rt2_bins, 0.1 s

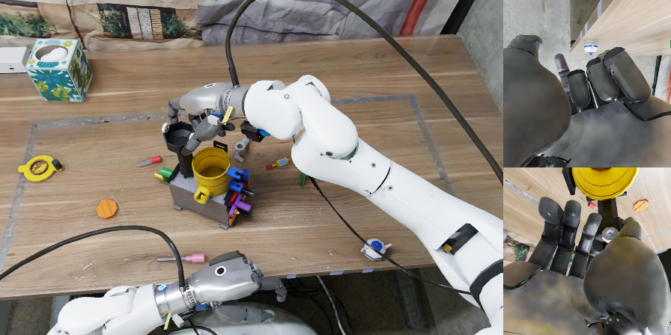R 518 85 232, -19 70 -69, 96 28 2, 55, tips -68 131 239, -67 203 238, -92 134 186, -105 129 163, -107 127 139. L 236 -73 65, -7 -63 -77, 70 -58 41, 22, tips -70 145 218, -69 178 219, -36 153 135, -15 153 131, 1 157 123. Camera 23 -17 876, 55 -3 -84, -5 -100 0

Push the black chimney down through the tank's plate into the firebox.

0 128 128 127 128 128 128 226 128 128 128 128 128 128 128 128 128 128 128 128 128 128 128 128 128 128 128 128 128 193 128 128 128 128 128 128 128 128 128 128 128 128 128 128 128
